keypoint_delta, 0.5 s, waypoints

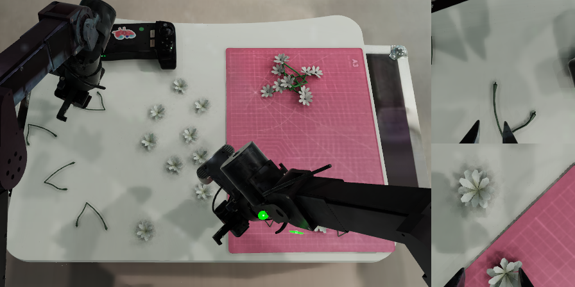R 49 806 252, -25 93 26, 71 -1 71, 39. L -255 788 468, -31 94 10, 33 1 94, 17. Camera 845, 1 91 42, 100 -1 0

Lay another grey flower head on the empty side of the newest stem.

R388472475499501469479501495 L500500500502500504499500496
